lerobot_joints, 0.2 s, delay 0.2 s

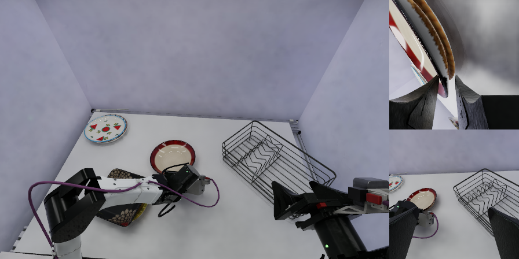R joints 26 22 66 -43 16 11, 151 -274 398, 98 18 2, 18 -97 -19, 92. L joints -52 111 66 -12 -37 51, 355 58 48, 73 3 -68, -68 3 -73, 22. Camera -71 -63 800, 68 3 -74, 6 -100 1
{"right_j1.pos": 26.1, "right_j2.pos": 21.7, "right_j3.pos": 65.8, "right_j4.pos": -42.6, "right_j5.pos": 15.9, "right_j6.pos": 11.0, "right_grip.pos": 100, "left_j1.pos": -52.4, "left_j2.pos": 111.3, "left_j3.pos": 65.5, "left_j4.pos": -11.8, "left_j5.pos": -36.5, "left_j6.pos": 50.8, "left_grip.pos": 24}

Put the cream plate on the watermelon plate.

{"right_j1.pos": 26.1, "right_j2.pos": 21.7, "right_j3.pos": 65.8, "right_j4.pos": -42.6, "right_j5.pos": 15.9, "right_j6.pos": 11.0, "right_grip.pos": 100, "left_j1.pos": -51.9, "left_j2.pos": 111.9, "left_j3.pos": 66.2, "left_j4.pos": -9.9, "left_j5.pos": -36.2, "left_j6.pos": 50.3, "left_grip.pos": 0}
